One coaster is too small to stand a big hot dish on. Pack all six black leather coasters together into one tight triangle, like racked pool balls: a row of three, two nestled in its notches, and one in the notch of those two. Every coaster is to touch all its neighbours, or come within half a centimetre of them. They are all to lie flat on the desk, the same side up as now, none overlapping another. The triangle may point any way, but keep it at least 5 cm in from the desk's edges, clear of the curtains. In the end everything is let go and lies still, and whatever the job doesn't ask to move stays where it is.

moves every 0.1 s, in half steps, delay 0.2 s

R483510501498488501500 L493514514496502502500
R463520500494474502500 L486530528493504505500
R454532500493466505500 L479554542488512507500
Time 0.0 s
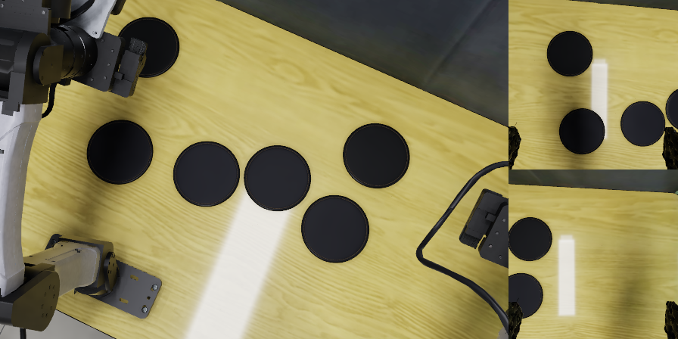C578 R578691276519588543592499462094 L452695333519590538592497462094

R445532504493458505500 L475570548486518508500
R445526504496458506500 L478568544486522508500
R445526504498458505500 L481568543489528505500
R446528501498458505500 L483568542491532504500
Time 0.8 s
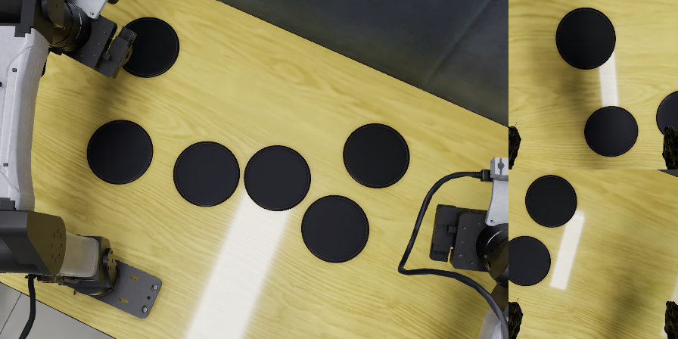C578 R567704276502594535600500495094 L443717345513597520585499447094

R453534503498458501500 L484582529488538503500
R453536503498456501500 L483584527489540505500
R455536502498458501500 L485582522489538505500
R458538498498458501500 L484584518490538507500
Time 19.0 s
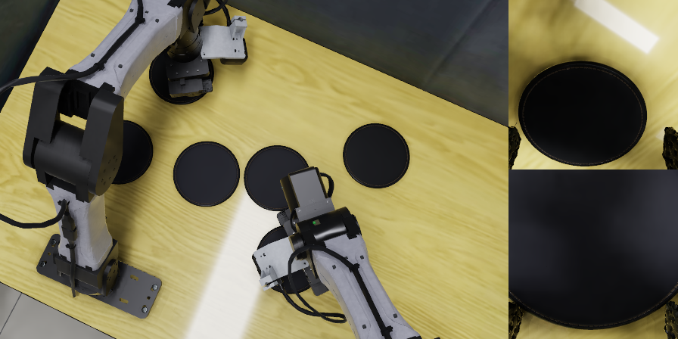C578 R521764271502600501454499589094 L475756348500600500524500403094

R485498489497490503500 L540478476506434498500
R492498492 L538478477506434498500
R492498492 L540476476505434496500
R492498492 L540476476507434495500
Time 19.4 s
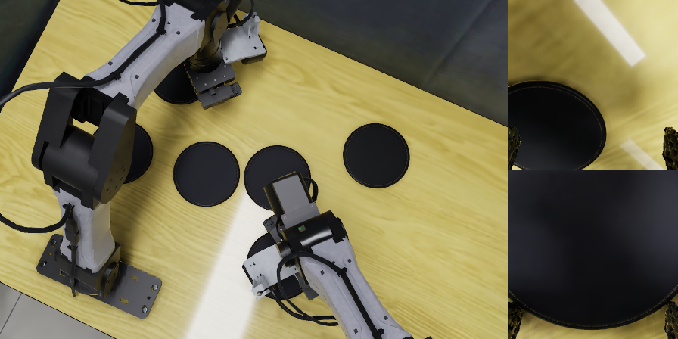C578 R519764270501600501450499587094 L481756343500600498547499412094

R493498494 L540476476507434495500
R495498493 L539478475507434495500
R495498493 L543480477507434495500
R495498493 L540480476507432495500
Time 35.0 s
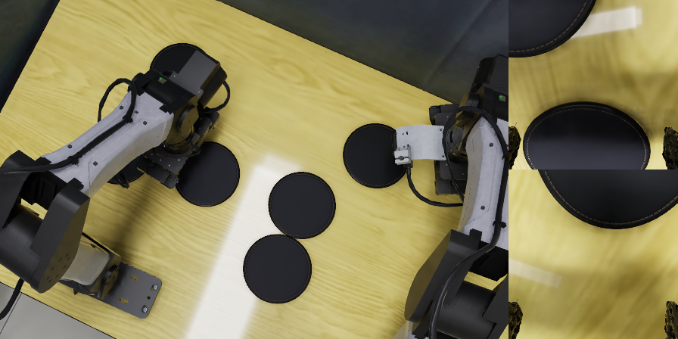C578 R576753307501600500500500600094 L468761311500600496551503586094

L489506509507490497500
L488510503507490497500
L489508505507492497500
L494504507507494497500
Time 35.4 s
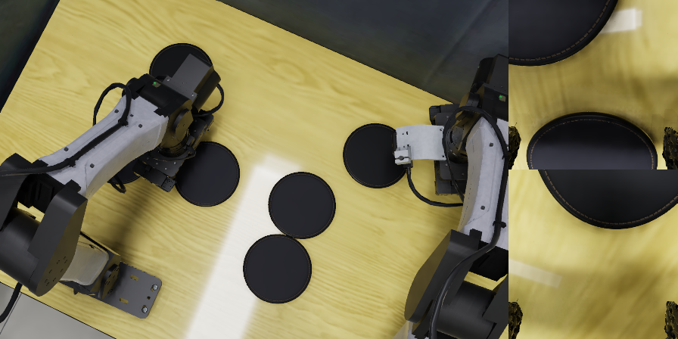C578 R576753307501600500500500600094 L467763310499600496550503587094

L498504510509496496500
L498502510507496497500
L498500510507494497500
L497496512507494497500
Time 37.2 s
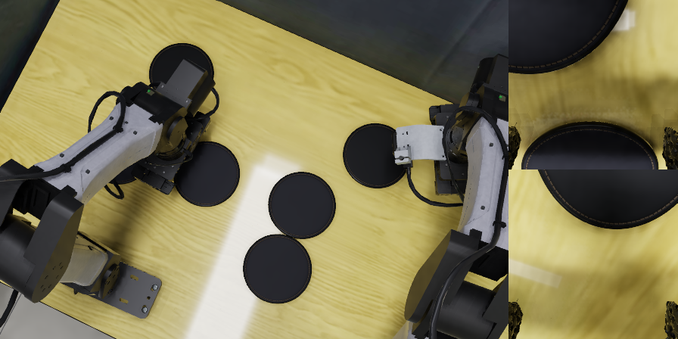C578 R576753307501600500500500600094 L466764311502600500548499588094

L502512499
L502510499
L502508499
L501508497
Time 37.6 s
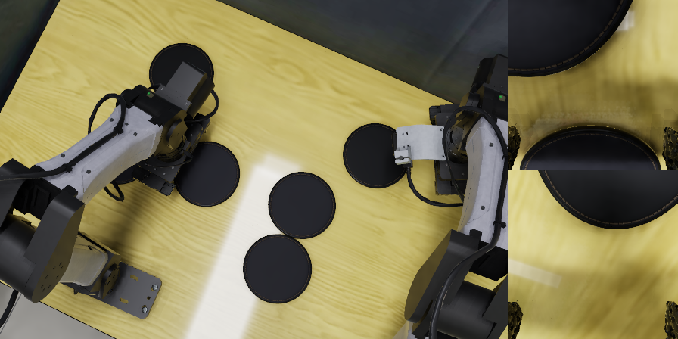C578 R576753307501600500500500600094 L467764311503600501547498588094

L501508497
L501508497
L499508498
L498506496
L499504498
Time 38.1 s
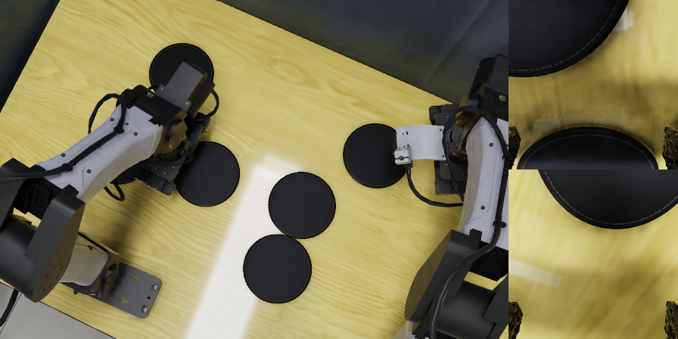C578 R576753307501600500500500600094 L467765311502600501547498588094

hold
hold
hold
hold
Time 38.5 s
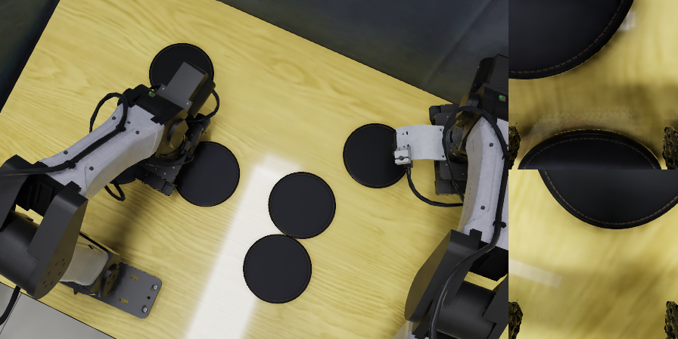C578 R576753307501600500500500600094 L466765311502600500547499588094

hold
R479504511 L507500495501506502500
R458508520500498500500 L515500489500510500500
R451524523500502500500 L523500483500514500500
R448540526500506500500 L525500483500516500500
R464548522500508500500 L529500477500520500500
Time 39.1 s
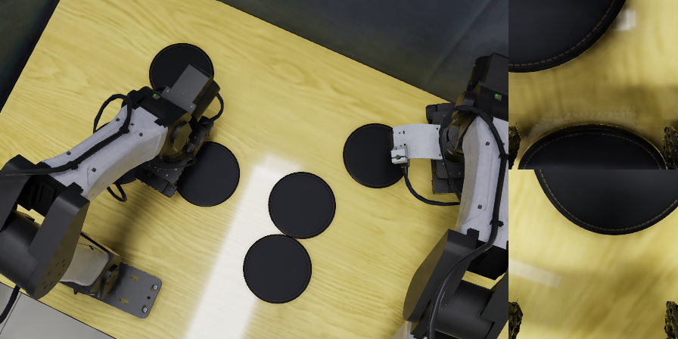C578 R572753309501600500498500600094 L468765310501600500551499586094

R478552520500508500500 L535500470498522501500
R488544518 L540500461497526499500
R492534517 L542500456495528498500
R492526517504502498500 L537500458494524496500
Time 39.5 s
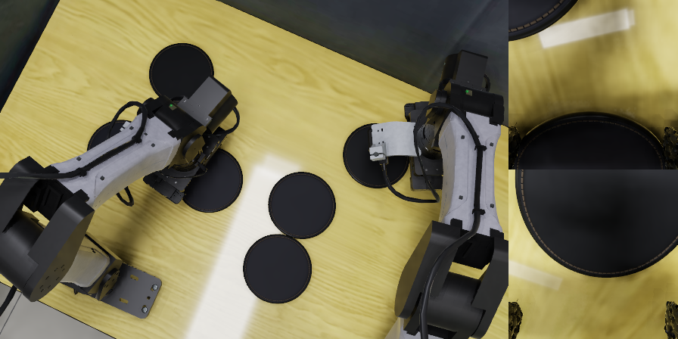C578 R567758310500600498500502600094 L473765306499600503561498579094

R494522516 L530500463494520496500
R495520513 L524500466494516496500
R497518512 L523500466492516497500
R496516511 L520500470492514497500
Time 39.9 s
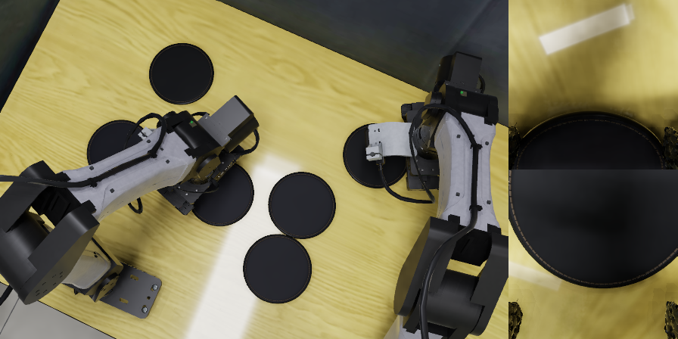C578 R567759310501600499499501600094 L478765302499600504569498572094

R496516511 L515500474492510497500
R497514508 L513500475492510497500
R500510504 L514500472492510497500
R501504502 L514500472492512497500
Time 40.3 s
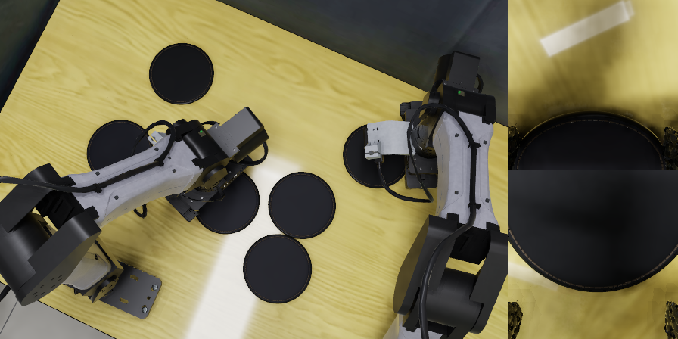C578 R566761311501600500500500600094 L480765300499600504574498568094

L512500473492510497500
L508500479489506496500
L506500482489504496500
L504500483489504496500
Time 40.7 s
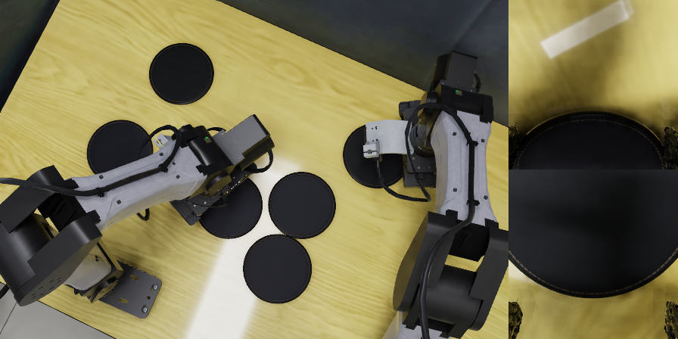C578 R566761312501600500501500600094 L481765299499600504576498565094

L504500483489504496500
L504500483489504496500
L504500483490504498500
L503500486492504497500
L501500487493502499500
L499500492
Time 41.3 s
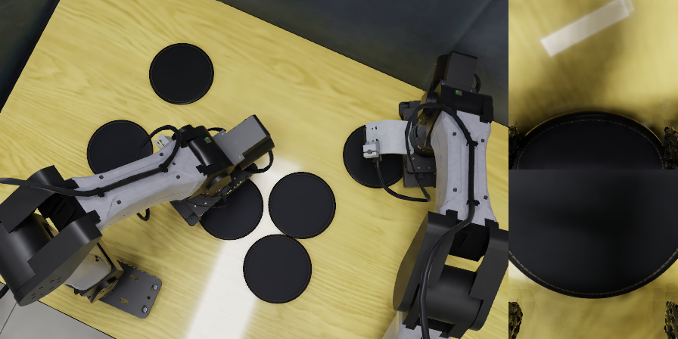C578 R566761312501600500501500600094 L482765297501600502576498565094

L498500494
L496500495
L495500498
L495500498
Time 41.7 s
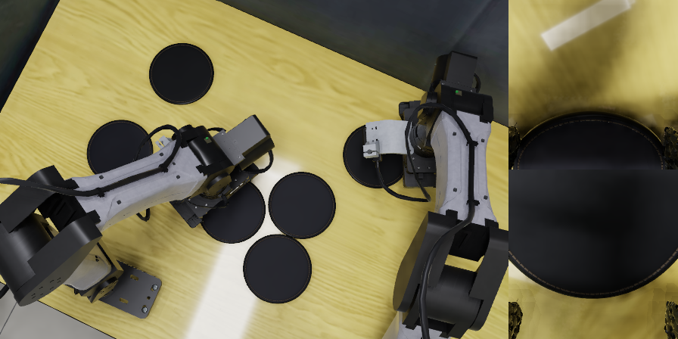C578 R566761312501600500501500600094 L483765297502600500576498565094

L493500499
L493500499
L494500501
L494500501
L494500501
L496500500
L498500496
L501500491501502502500
L503500488
L505500487501504502500
L505500491
L506500498
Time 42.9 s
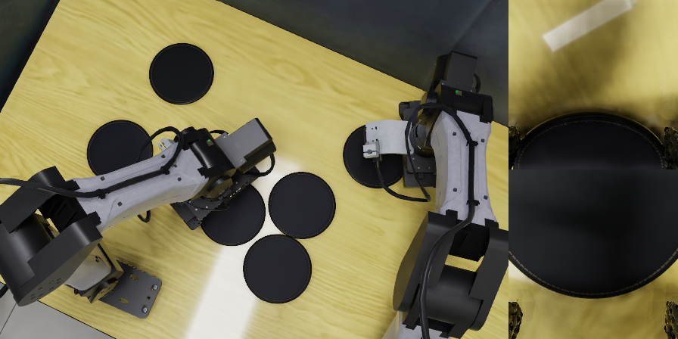C578 R566761312501600500501500600094 L483765295500600500578500562094

L507500506
L509500507503496497500
L509500507503496497500
L510500509504496494500
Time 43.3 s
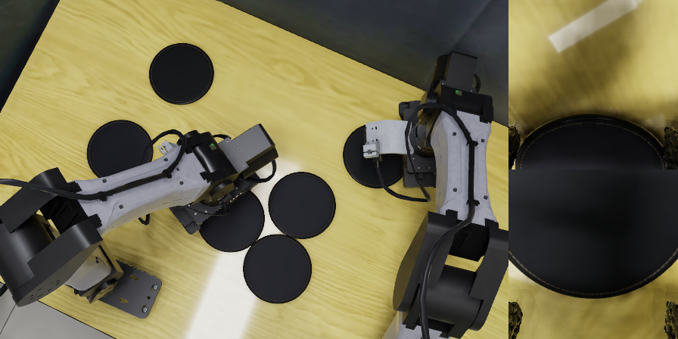C578 R566761312501600500501500600094 L482765293499600499579502562094

L510500509504496494500
L510498509504496494500
L510498509504498494500
L510498509504498494500
L510498509504498494500
L509500507
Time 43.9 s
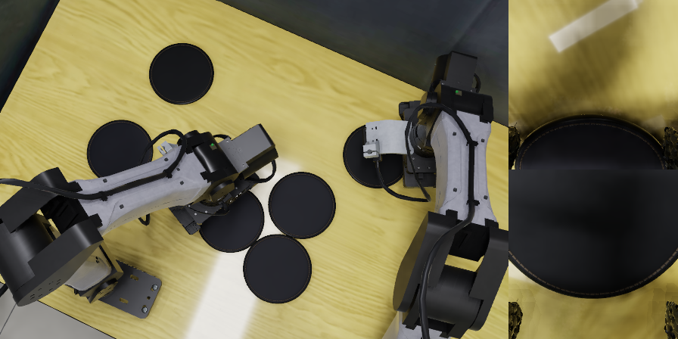C578 R566761312501600500501500600094 L482766294499600499578501562094

L506500504
L506498504
L506498504
L503498503
L503498503
L503498503
L503500503
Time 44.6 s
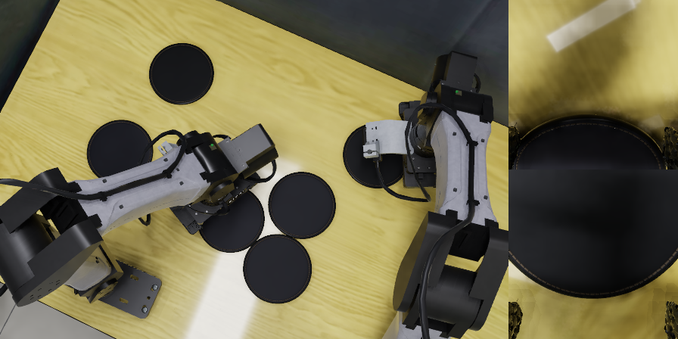C578 R566761312501600500501500600094 L483766294500600499578501563094

L503500503
L503500503
L503500503
L503498503
hold
L503500501
L496500511
L490500522
L487498525
L486496523
R491466510506498499500 L494468516500508500500
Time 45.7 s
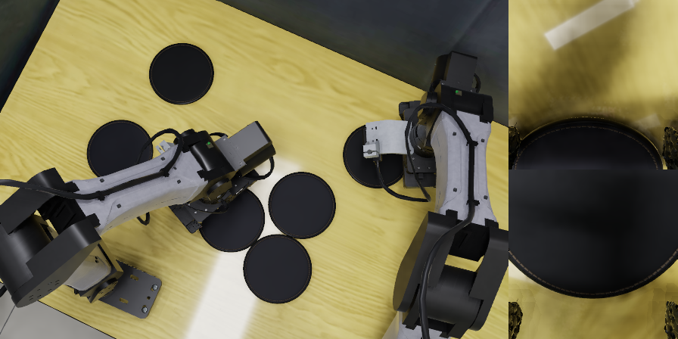C578 R566761312501600500501500600094 L483766297503600501575497566094

R484430520514496498500 L503440518506510498500
R457432512513492499500 L511426526504508498500
R434436504513488499500 L506424530500506504500
R417448494509488501500 L494436527493504514500
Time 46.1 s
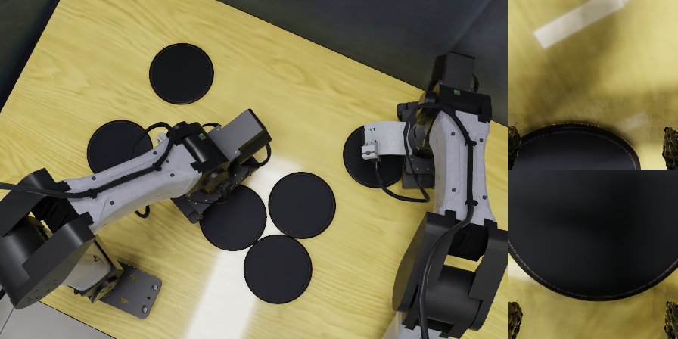C578 R564759311501600499499501600094 L486760301509599505575490565094

R412466481504488500500 L488450527487502521500
R414476476503490501500 L488462533483502522500
R415476475504492500500 L488466538483502522500
R444472487507496501500 L480478519484504520500
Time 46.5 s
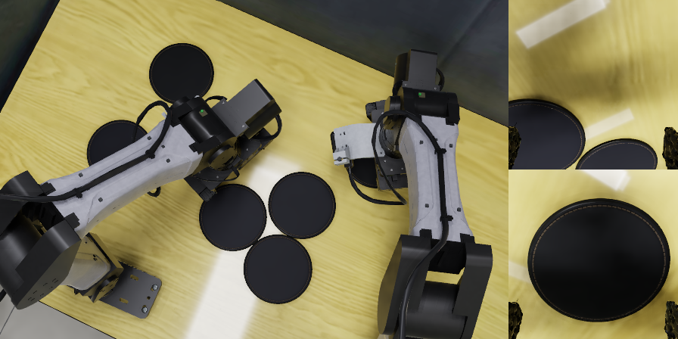C578 R550755309501600500487500599094 L491750309511599507573487567094

R446472486509496501500 L479488511484506520500
R443474483509496501500 L477496508484506520500
R428478474509492501500 L483498516484504520500
R441476488510494502500 L482498508486504517500
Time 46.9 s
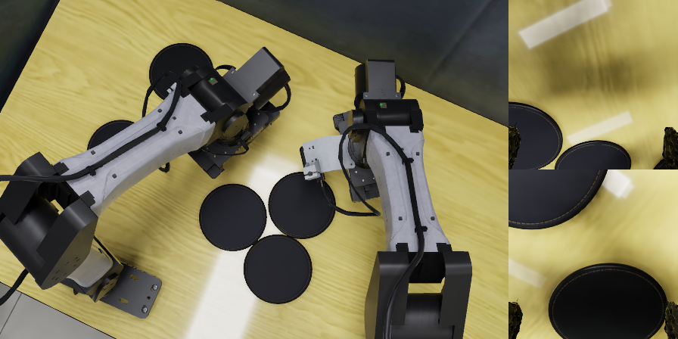C578 R540755304501600499481501598094 L492747315508599506572490569094

R444476487512494503500 L482502503487506516500
R445478482512494503500 L478508499487506516500
R431480471512490503500 L479512502487504514500
R441478488513492505500 L478510501488504514500
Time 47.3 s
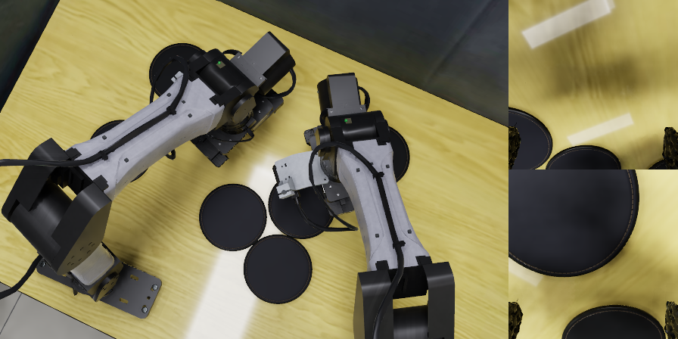C578 R529754297502600497472503596094 L493747319507600504571492570094

R444480487515494504500 L481508497490506513500
R444484481513494505500 L482508494490508513500
R436486467513490505500 L485510496489508511500
R443482483514492507500 L485510496489506511500
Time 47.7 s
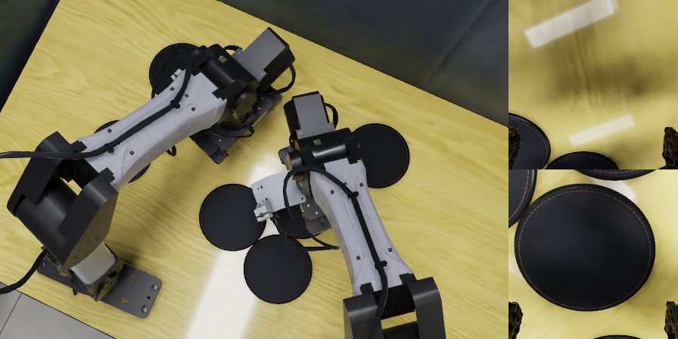C578 R520754290502600497464504593094 L493748320506600504571493570094

R448482481514494507500 L485506496491506510500
R448486474514492507500 L485504496491506510500
R439488459512488508500 L485504496491506510500
R448486474512492508500 L485504496491506510500
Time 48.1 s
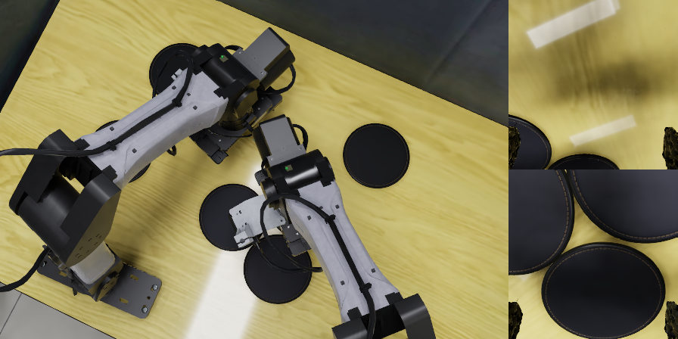C578 R513754284502600497458504591094 L493749320505600503571494570094

R454488474513492510500 L486502493493506509500
R455490467513492510500 L485500489493504509500
R449494448513486510500 L487498490494504507500
R454490468513490510500 L491500493496502506500
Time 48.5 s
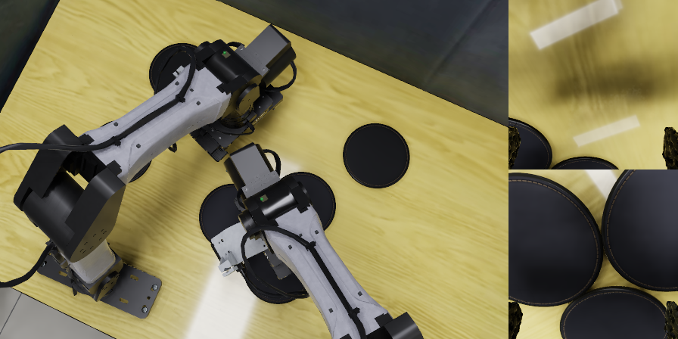C578 R507755275503600497450504586094 L492749320503600501572497569094

R461496469511492511500 L494502496
R466500467508492509500 L496502500
R467504458508490508500
R468500470508492509500
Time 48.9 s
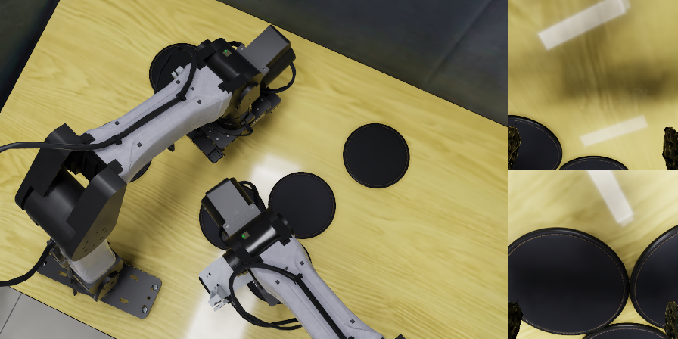C578 R503756265503600498441504581094 L491749319501600499573500568094

R473500483509498511500
R478502490509500511500
R478502490508498509500
R477502492508498509500
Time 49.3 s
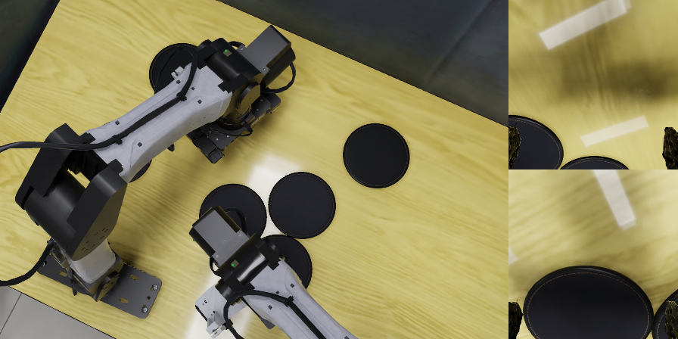C578 R502758258505600497436505577094 L491749319501600499573500568094

R477498501509502511500
R480498504509502511500
R481498506509502511500
R482500503509502511500
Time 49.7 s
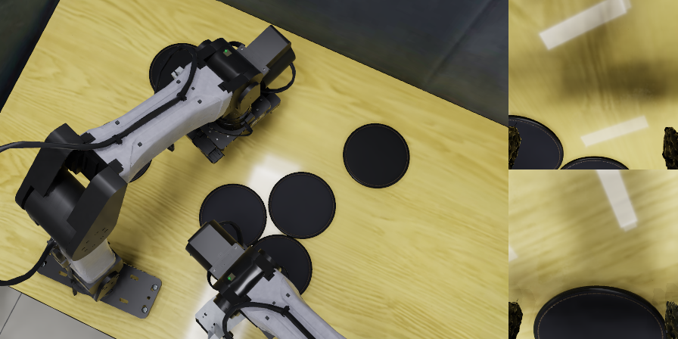C578 R501760254505600496434506575094 L491749319501600499573500568094

R481498506509502511500
R481498512509504511500
R481498517510506513500
R483498516509506511500
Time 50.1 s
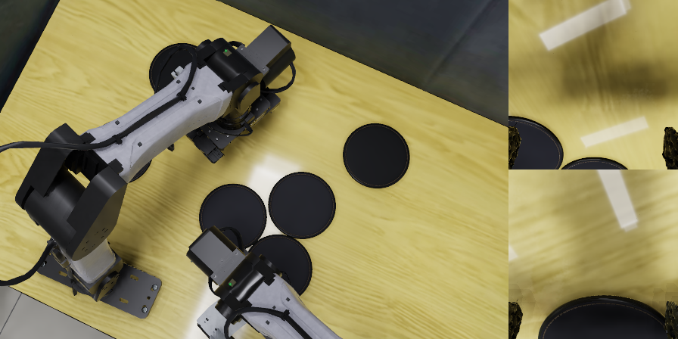C578 R502762253506600496434506574094 L491749319501600499573500568094

R483496516507506512500
R481492517509506511500
R481492517509506511500
R483492516507506512500
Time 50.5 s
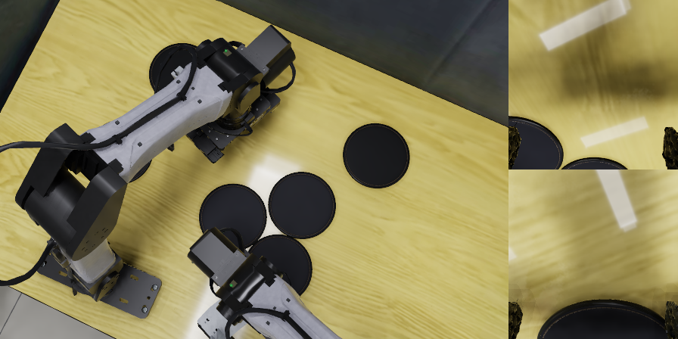C578 R502762253505600497434506575094 L491749319500600499573500568094

R483490516507506512500
R484492513507504510500
R488494507503502507500
R493498503
